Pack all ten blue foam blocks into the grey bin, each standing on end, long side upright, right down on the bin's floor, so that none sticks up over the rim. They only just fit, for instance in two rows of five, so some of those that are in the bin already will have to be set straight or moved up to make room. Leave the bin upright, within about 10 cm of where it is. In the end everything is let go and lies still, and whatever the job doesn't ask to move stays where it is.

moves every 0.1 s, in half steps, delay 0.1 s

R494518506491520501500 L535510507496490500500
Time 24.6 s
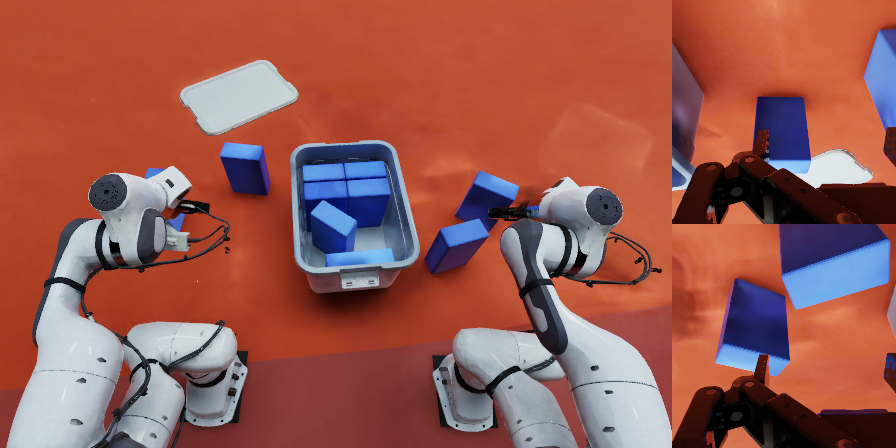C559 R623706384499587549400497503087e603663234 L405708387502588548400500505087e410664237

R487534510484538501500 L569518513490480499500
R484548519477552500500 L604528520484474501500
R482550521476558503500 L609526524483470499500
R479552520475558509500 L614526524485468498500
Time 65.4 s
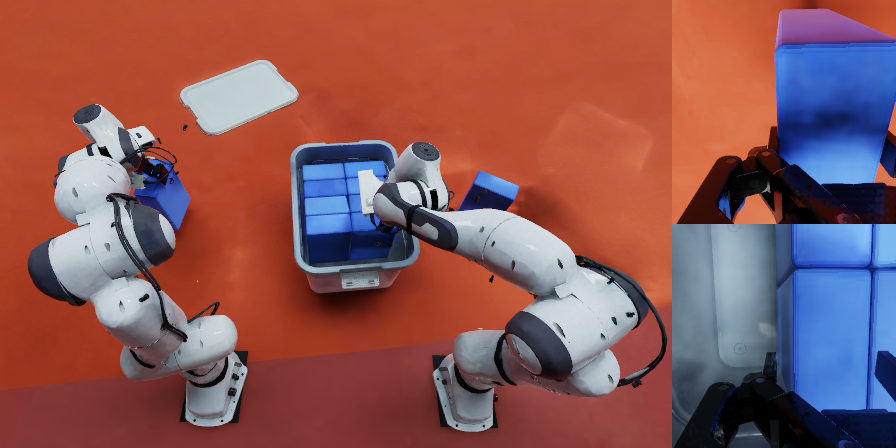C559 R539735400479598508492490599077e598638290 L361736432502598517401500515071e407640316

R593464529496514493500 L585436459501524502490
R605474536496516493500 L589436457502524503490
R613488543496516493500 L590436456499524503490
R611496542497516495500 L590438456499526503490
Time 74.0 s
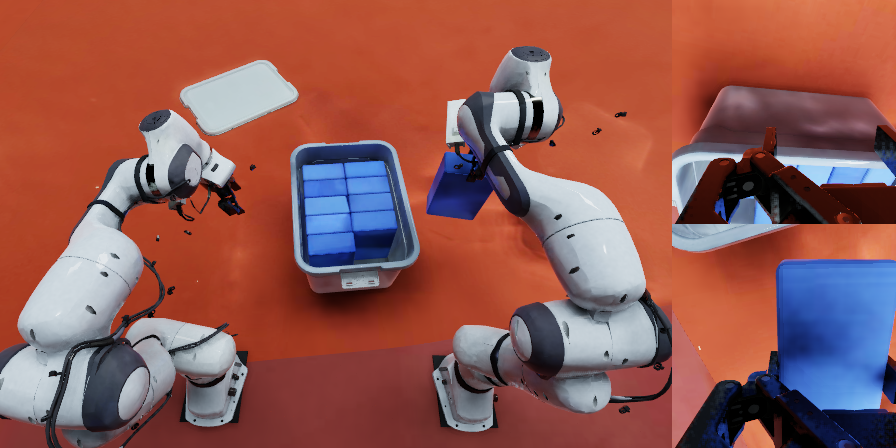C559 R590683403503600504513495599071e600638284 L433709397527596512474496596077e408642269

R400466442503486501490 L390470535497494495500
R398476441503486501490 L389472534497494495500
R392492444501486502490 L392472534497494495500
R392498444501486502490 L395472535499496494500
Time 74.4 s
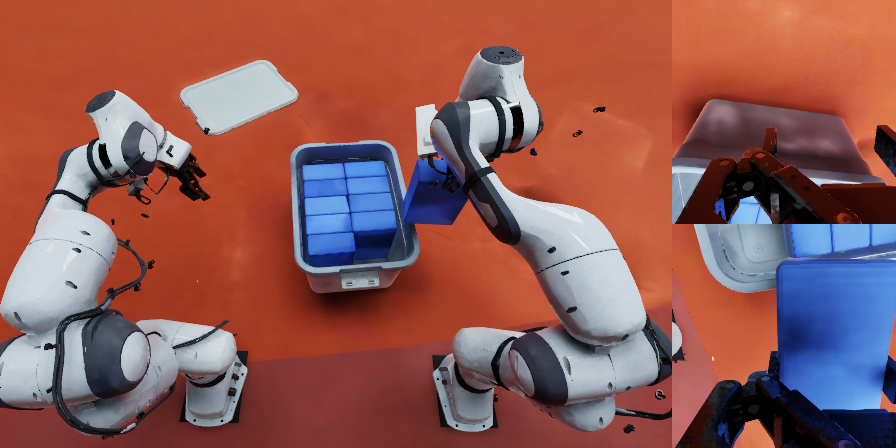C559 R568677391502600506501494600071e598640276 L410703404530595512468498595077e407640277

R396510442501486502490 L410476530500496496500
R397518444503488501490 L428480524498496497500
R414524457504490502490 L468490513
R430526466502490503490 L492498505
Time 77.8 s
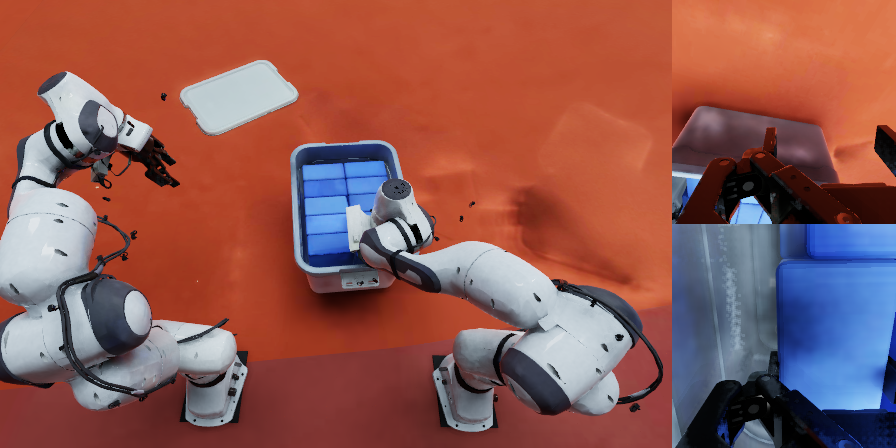C559 R540753381500600508490492599071e593639281 L395699408532594512465500594077e406638285

R500500500500500500506
hold
R501480497
R500460496
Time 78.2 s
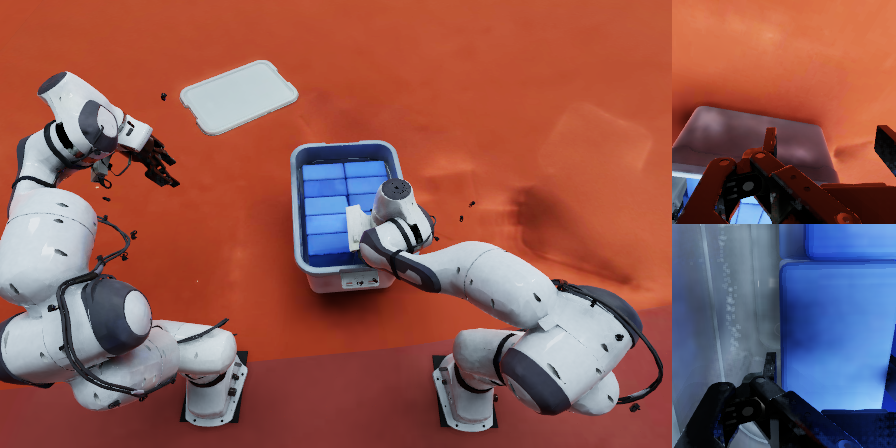C559 R539752382500600508490492599077e593640279 L395699408532594512465500594077e406638285

R502432492
R503424489
R511410484496500500500
R517400478493500500500
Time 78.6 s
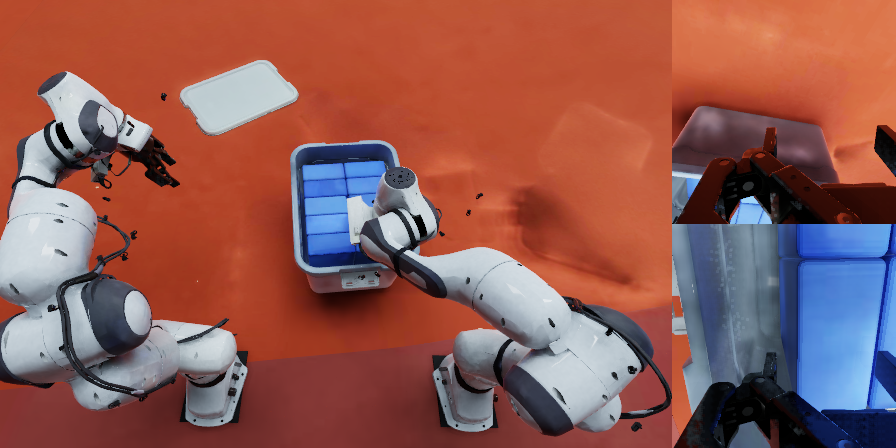C559 R540739381501600508491492599077e594641273 L395699408532594512465500594077e406638285

R527400467491498501500
R531410459491498501500
R531432462491500501500
R524442466491500501500
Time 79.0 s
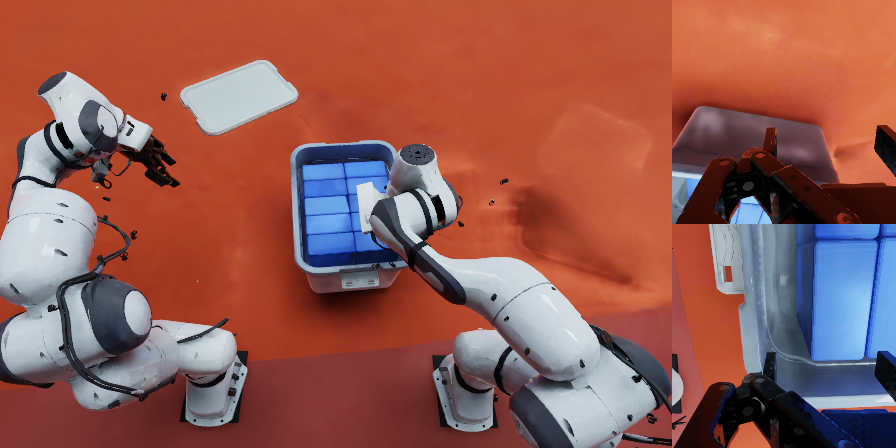C559 R547717373501600503491497600077e596644264 L395699408532594512465500594077e406638285

R513472483494498501500
R503492493
R499504498
hold
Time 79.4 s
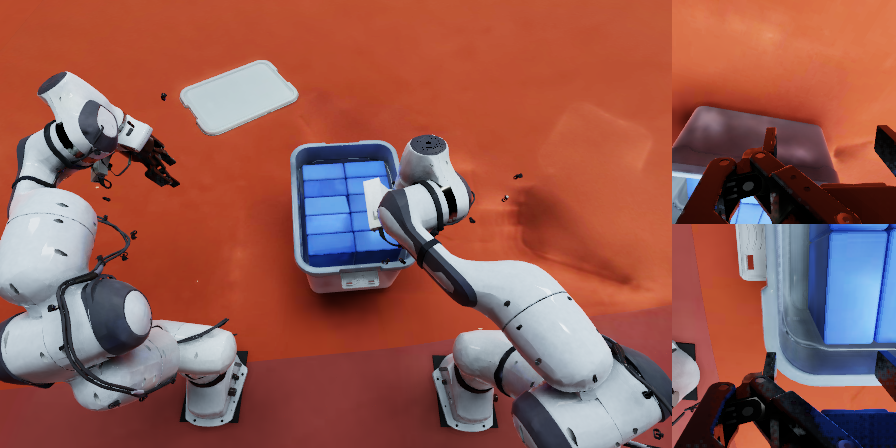C559 R548714371501600500490500600077e597644262 L395699408532594512465500594077e406638285

hold
hold
hold
hold
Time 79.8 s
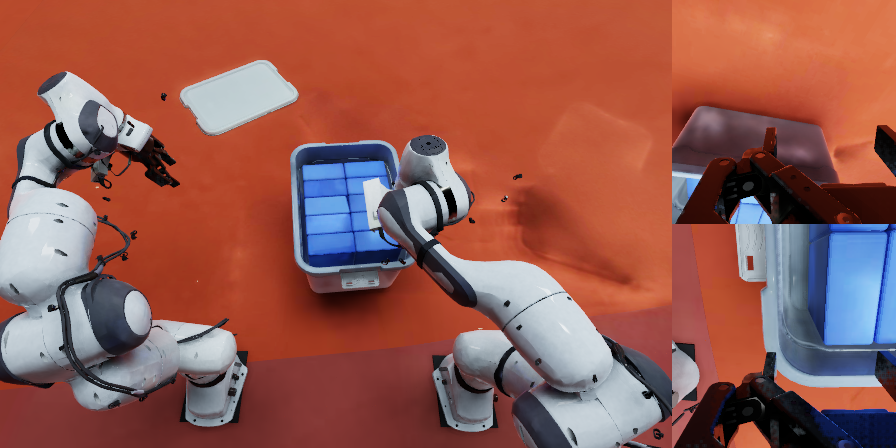C559 R548714371501600500490500599077e597644262 L395699408532594512465500594077e406638285

hold
hold
hold
hold
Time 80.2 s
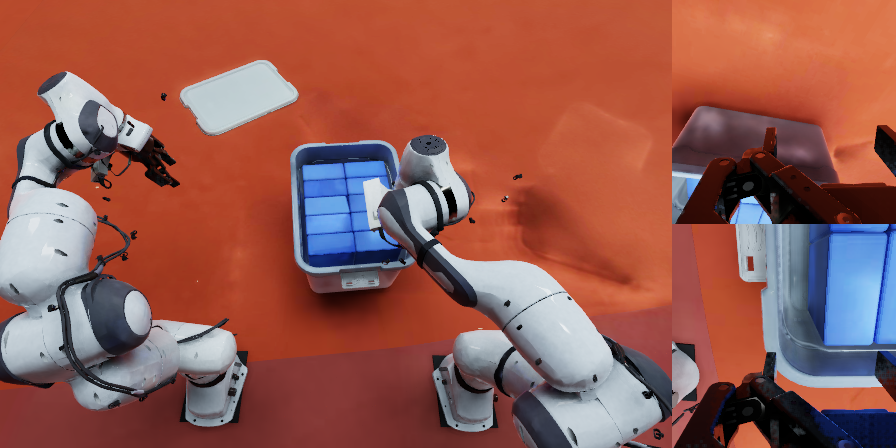C559 R548714371501600500490500599077e597644262 L395699408532594512465500594077e406638285

hold
hold
hold
hold
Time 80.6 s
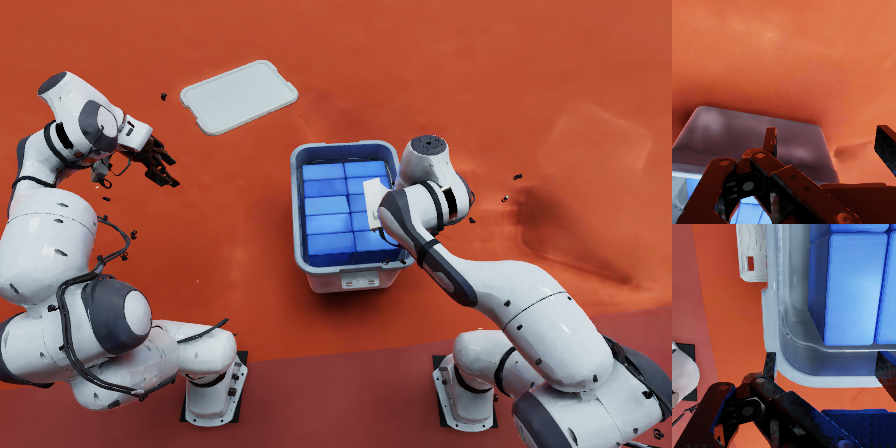C559 R548714371500600500490500599077e597644262 L395699408532594512465500594077e406638285

done
